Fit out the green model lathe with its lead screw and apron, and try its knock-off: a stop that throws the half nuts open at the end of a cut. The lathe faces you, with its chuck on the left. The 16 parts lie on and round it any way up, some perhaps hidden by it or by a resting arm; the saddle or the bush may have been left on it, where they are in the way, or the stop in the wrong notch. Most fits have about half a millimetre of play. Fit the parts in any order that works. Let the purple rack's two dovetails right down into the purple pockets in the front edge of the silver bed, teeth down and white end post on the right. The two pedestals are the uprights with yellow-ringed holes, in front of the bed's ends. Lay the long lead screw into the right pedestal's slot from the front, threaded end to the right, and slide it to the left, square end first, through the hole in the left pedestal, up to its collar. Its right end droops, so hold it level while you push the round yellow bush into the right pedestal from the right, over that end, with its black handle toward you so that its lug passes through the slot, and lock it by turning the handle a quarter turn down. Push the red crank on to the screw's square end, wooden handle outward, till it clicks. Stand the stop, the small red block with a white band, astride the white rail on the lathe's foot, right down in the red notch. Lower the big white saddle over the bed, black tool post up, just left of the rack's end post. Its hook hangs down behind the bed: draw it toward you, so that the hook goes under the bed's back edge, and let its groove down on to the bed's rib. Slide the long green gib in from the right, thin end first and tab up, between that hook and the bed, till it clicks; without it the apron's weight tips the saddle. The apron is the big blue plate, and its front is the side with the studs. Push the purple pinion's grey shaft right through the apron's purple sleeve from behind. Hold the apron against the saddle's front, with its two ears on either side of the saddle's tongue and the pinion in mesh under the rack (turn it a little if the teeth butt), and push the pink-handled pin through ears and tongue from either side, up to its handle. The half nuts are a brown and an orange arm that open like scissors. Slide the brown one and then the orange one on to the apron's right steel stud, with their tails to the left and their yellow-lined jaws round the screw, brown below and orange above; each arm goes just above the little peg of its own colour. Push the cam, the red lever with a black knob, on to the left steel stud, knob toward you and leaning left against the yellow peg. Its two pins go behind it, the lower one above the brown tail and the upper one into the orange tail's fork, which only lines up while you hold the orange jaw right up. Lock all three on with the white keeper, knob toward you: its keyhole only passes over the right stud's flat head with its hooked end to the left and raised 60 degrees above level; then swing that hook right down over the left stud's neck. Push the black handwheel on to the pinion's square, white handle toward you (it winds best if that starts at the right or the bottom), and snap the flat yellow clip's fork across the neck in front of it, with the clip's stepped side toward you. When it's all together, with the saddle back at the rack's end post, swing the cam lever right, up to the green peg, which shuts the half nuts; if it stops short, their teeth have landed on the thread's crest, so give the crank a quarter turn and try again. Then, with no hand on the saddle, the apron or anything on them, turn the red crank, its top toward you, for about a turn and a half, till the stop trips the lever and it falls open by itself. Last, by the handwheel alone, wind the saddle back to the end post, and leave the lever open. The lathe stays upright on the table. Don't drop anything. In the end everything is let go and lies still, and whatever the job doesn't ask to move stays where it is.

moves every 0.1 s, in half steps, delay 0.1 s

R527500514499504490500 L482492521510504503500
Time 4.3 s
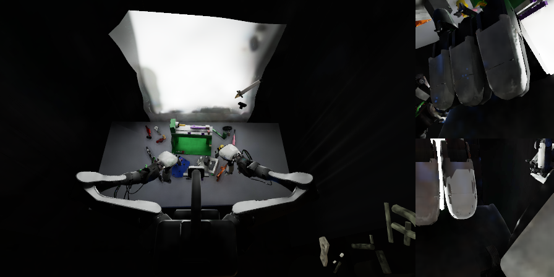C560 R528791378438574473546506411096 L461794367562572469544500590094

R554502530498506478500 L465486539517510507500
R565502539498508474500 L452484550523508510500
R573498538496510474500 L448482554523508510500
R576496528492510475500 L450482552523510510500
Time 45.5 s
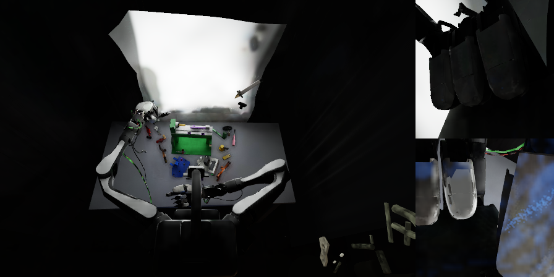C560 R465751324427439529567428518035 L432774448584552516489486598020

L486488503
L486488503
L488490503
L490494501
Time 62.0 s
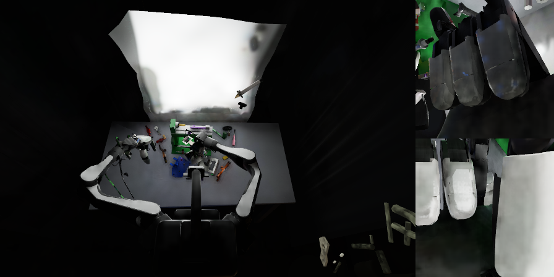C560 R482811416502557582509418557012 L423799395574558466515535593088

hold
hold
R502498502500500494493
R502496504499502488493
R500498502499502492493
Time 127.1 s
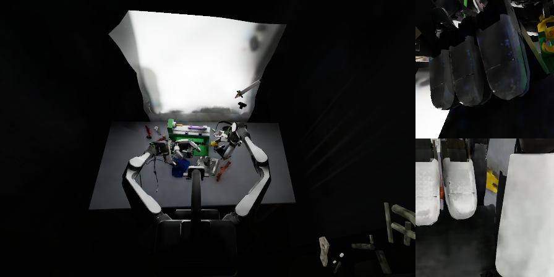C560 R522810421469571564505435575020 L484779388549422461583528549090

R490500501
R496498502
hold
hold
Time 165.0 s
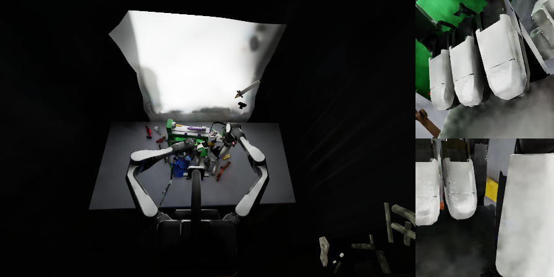C560 R516812420472571565504433574020 L487810423471531591498594467020

R506500506 L506502502
R506500504 L506504504
R504500504 L504508506
R504500504 L502502504
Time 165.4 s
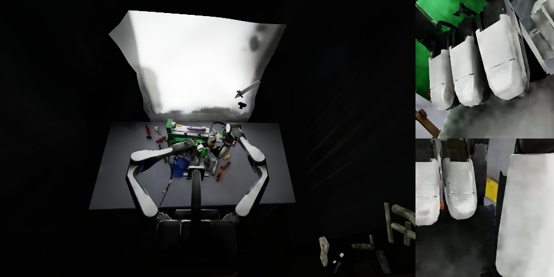C560 R516812420472571565504433574020 L487810423472531591498594467020

R502500504 L500494502
R504500504 L500496502
R504500504 L498498504
R502500504
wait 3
R502500498
R502500494
R496500496
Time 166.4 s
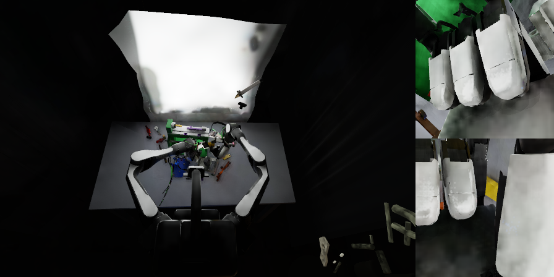C560 R516812420473571565505433574020 L487810423471532590498594467020

R490498495
R490498495
R492498497
R492498497
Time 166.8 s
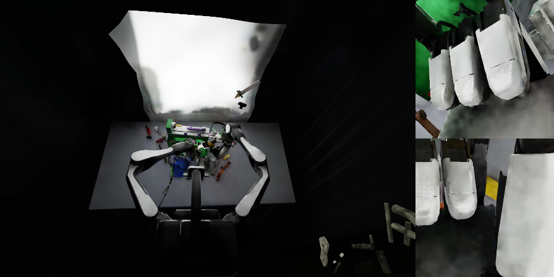C560 R516811420474571566505433574020 L487810423471532590498594467020

R492498497
R492498495
R492498497
R492498497
R492498497
R492498497
R494498498
R494498498
R494498498
R494500498
R494500498
R494500498
R494498498
R494500498
R494500498 L500500500500500500519
R494498498 L500500500500500500519
R494500498 L500500500500500500515
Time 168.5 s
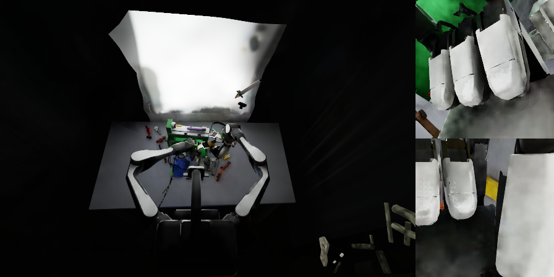C560 R516811420474571566504433574020 L488810424472532591498594467023

R494500498 L498500498500500500509
R496500498 L498502498500500500506
R496500498 L496502500500500500505
R496500498 L496502500500500500505
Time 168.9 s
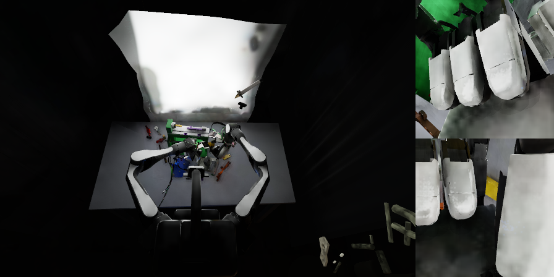C560 R516811420474571566504433574020 L488810423472532591499594467028

R496500498 L496502500500498500505
R494498498
R496500498
R496500498
R494500498
R496498498
R496500498
R496500498
R496500498
R496500498
R496500498
R496500498
R496500498
R496500498
R496500498 L503488490
R496500498 L505476482
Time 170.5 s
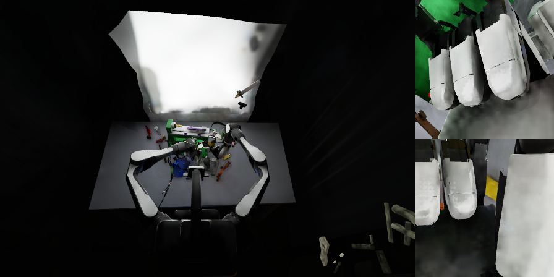C560 R516811420474570566504433574020 L487809423471531590499595467028

R496500498 L511454467
R496500498 L517436459
R496498498 L496420448501508486500
R496500498 L471418434500514476500
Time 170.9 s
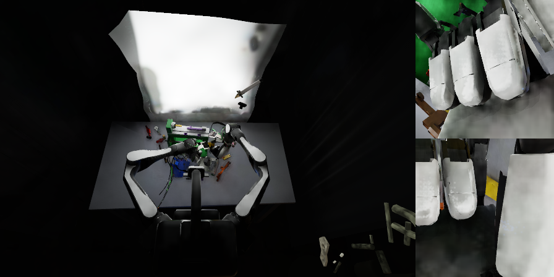C560 R516811420474570566504433574020 L489799416473532591502595467029

R496500498 L450426416498516472508
R496500498 L447430408500516472508
R496500498 L467444413502516472514
R496500498 L484452425504516474513
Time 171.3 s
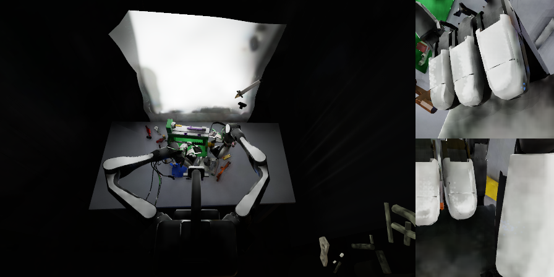C560 R516811420474570566504433574020 L481786400491536593515593466034

R496500498 L493466441506512478510
R496500498 L500464446508514477514
R496500498 L509458442512518473513
R496500498 L510454451518516471517
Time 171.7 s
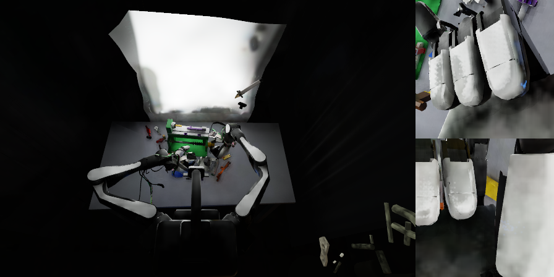C560 R516811420474570566504433574020 L483778389509529595526592470044

R496500498 L511452461522516474514
R496500498 L510452477524514476516
R496500498 L507454487528512478513
R496500498 L500456498532508480516
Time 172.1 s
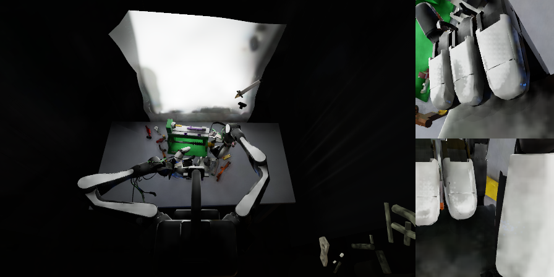C560 R516811420474570566504433574020 L486768384524508597539591483056

R496500498 L496460506531506482513
R496500498 L493464513533504487515
R496500498 L488466519535502491512
R496500498 L488472521539502493515
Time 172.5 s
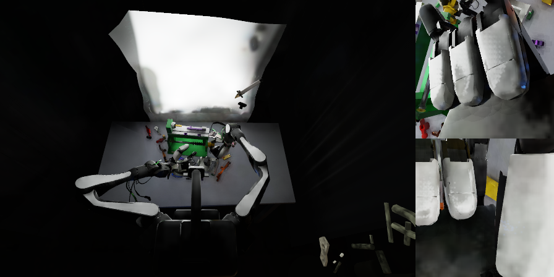C560 R516811420474570566504433574020 L485760385529482594547588502068

R496500498 L488476523539502495512
R496500498 L488482523538502497514
R496500498 L488486521538500499511
R496500498 L488494523538498501513
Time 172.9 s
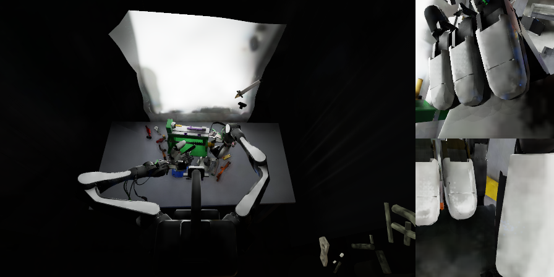C560 R516811420474570566504433574020 L483755389531455584548584526079

R496500498 L486498527534494501511
R496500498 L490504523536496503511
R496500498 L490508523538496505508
R496500498 L494516522538494507506
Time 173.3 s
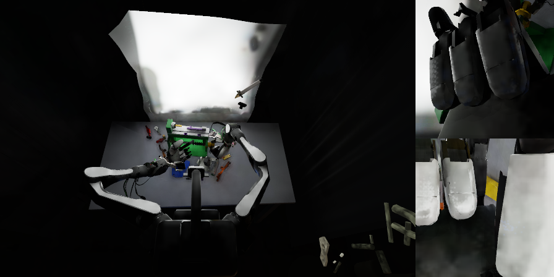C560 R516811420474570566504433574020 L481755393531436570545575549087

R496500498 L496522522536492507505
R496500498 L503530518534492507505
R496500498 L507536517536492507500
R496500498 L517546513536490505500
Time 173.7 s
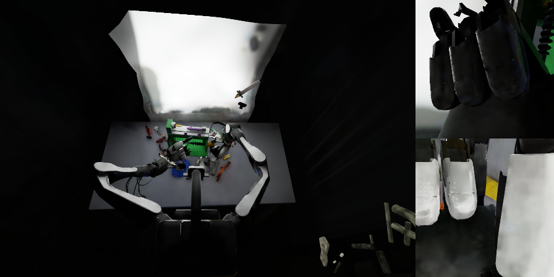C560 R516811420474570566504433574020 L480759396533421552537561570088

R496500498 L527554512534488505500
R496500498 L546558506528490500500
R496500498 L558558501522490496500
R496500498 L560554497518492495500
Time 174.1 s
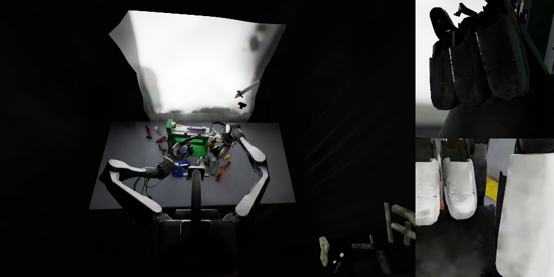C560 R516811420474570566504433574020 L486768398532412535529545585088

R496500498 L541534495508496497500
R496500498 L537522495504498494500
R496500498 L534516497504496494500
R496500498 L537516495502498494500
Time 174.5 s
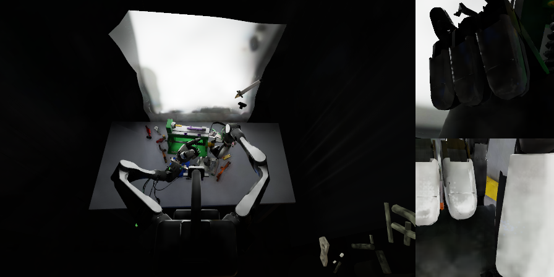C560 R516811420474570566504433574020 L493773397529409531528539588088

R496500498 L535512493500500494500
R496500498 L528510496
R496500498 L522508498502498496500
R496500498 L518506497
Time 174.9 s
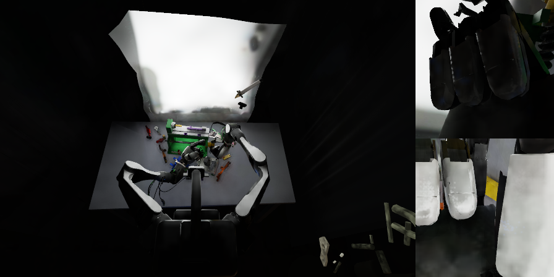C560 R516811420474570566504433574020 L499775396526408530529537588088

R496500498 L518506497
R496500498 L518506499500498498500
R496500498 L516506499
R496500498 L512506499
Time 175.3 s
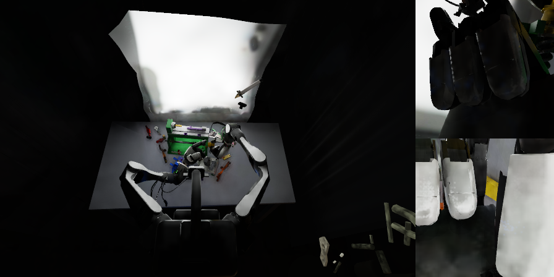C560 R516811420474570566504433574020 L501776395525408529529536589088

R496500498 L506504500
R496500498
R496500498
R496500498
R496500498
R496500498
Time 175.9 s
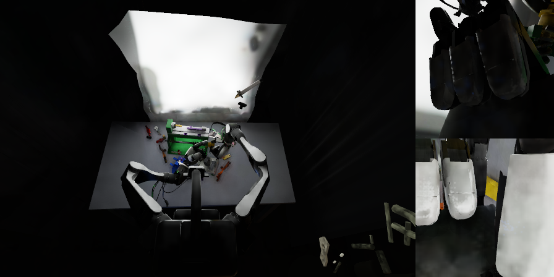C560 R516811420474570566504433574020 L502776395525408530529536589088

R496500498
R496500498
R496500498
R496500498
R496500498
R496500498
R496500498
R502498498500504498490
R506496500500508494490
R506496498503508492490
R506496498503506492490
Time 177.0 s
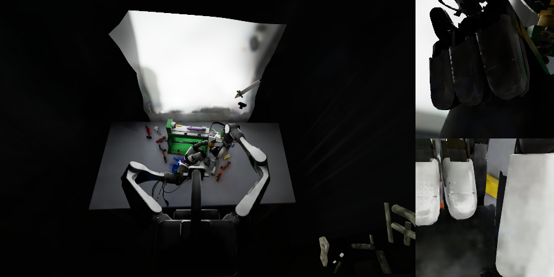C560 R516811420479571567505432573020 L502776396525408530528536589088

R506496498503506492490
R506496498501508492490
R506496498503508492490
R508496499503508492490
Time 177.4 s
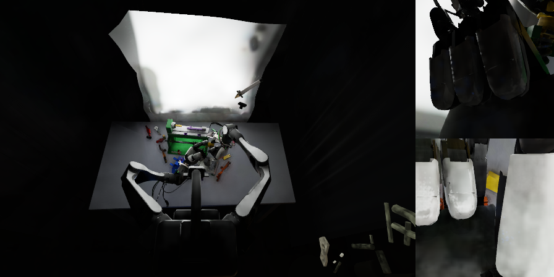C560 R516811420486571569505431572020 L502776396525408530528536589088

R508496499503508492490
R510498499503508492490
R514498501500504494490
R524502502500502494490
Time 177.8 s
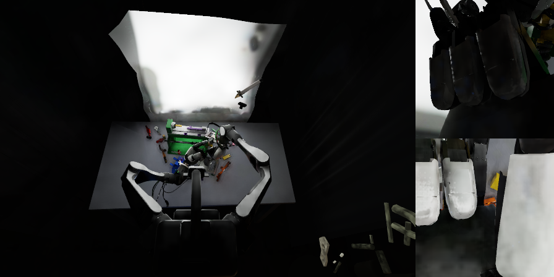C560 R513810419490570570507430571020 L502776396525408530528536589088

R524504502500502494490
R524504502500502494490
R524504502498502494490
R522502502
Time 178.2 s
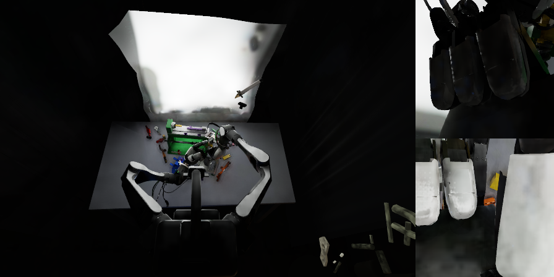C560 R513810419489570571506430571020 L502776396525408530528536589088

R522502502
R518502501
R516502501
R514502501
R512502499
R510502501
R508502501
R508502501
R506502500
R506502500
R506502500
R506502500
R506500500
R504500500
R504502500
hold
R504500500
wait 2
R500500498514500499490 L481478509507496511500
R498500496528500496490 L465458517514494521500
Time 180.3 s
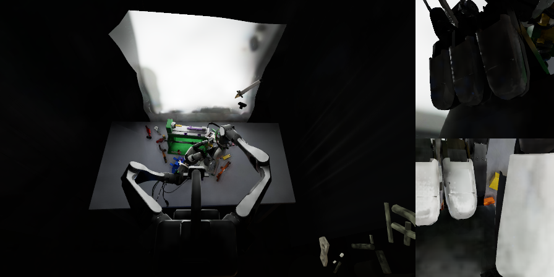C560 R513810419490568572506428569020 L502776396528408529527536589088

R494500494536500497490 L448442526518492523500
R494502494538498499490 L442440530520490526500
R495502492524496500490 L444442526520490526500
R495502492508498501490 L446440524518492525500
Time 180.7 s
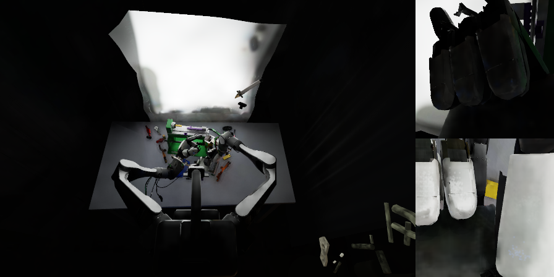C560 R514809419492552585504415552020 L493766400542411518516527595088

R492504493 L450444522516492525500
R492504495 L456452521514492521500
R492504495 L463462515513494517500
R492504497 L477478508507498509500
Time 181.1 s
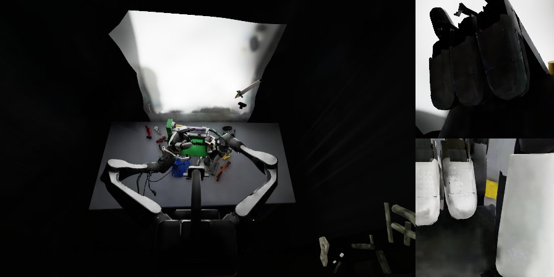C560 R514809419492551585504415552020 L485757405554417512507518598088

R494504498 L483482507506498506500
R494504498 L485484507505498508500
R494504498 L485482507505498508500
R494502498 L486484505503498508500
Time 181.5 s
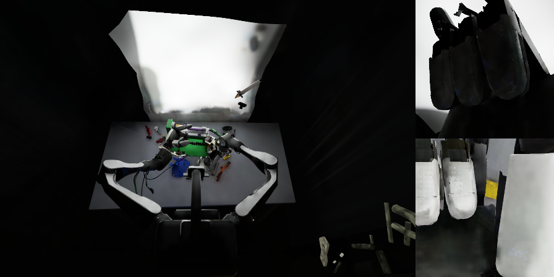C560 R514809419492551586504414552020 L482753406558419509505515599088

R494502498 L488488503504498506500
R494502498 L490488503504498506500
R496502498 L490488503504498506500
R496502498 L490488503504500504500
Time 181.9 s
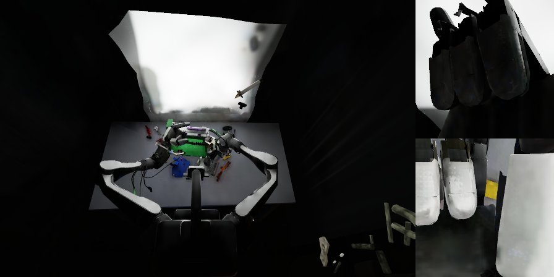C560 R514809419492551586504414551020 L480751407562422508503513599088

R496502498 L494492502
hold
hold
hold
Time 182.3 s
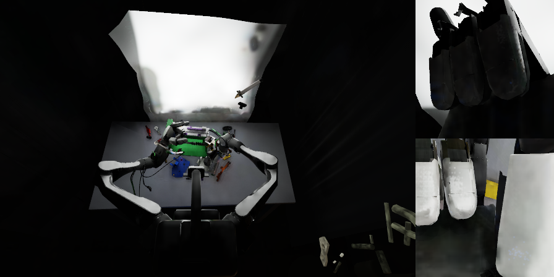C560 R514809419492551586504414551020 L479750407563422507503512599088

hold
R500500500500500500519
R500500500500500500519
R500500500500500500514
R500502498500498500508
R500502498500498500506
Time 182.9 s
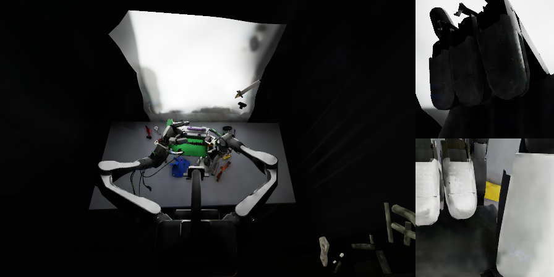C560 R514809420492550586505414551027 L479750407563422507503512599088

R500502498500500500505
R500500498500500500505
R500500498500500498505
R500500500500500498505
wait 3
R503492492494500502500
R507484487490500503500
R515480483486500503500
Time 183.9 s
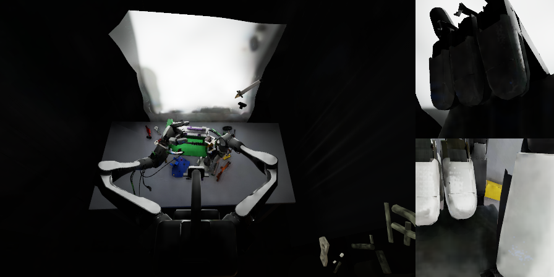C560 R514808418491553584506416554028 L479750407563422507503512599088

R525478484484502501500
R528474476478502500500
R528472470474500502500
R522482482482502501500
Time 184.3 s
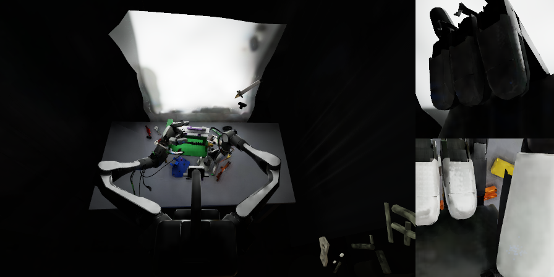C560 R517804412489565575506425565028 L479750407563422507503512599088

R516494497494502500500
R506498502
hold
hold
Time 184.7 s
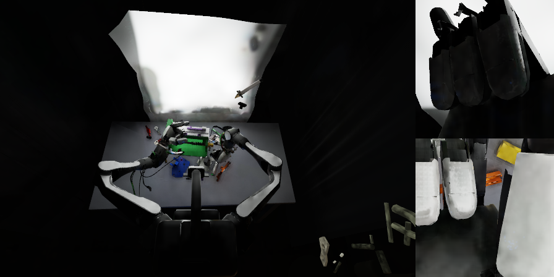C560 R519803412490567573506427568028 L479750407563422507503512599088

R518500501
R530500502
R538500503
R534500503
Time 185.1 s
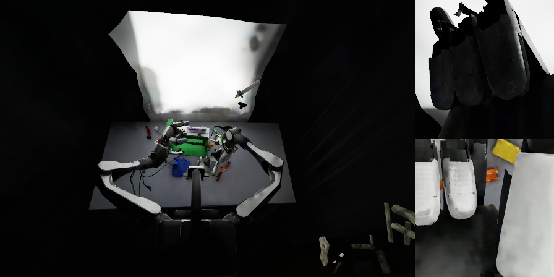C560 R523802412489566574506426567028 L479750407563422507503512599088

R526500500
R522500500
R520500500
R520502500
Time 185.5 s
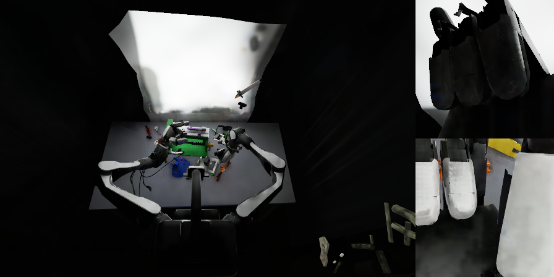C560 R526802413489566574507426567028 L479750407563422507503512599088

R520502500
R518502501
R510500501
R506500498
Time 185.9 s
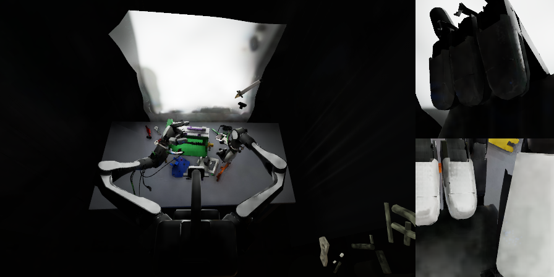C560 R529802413489566574507426567028 L479750407563422507503512599088

R502502498
hold
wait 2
R476478502501510514500
R451456506504518528500
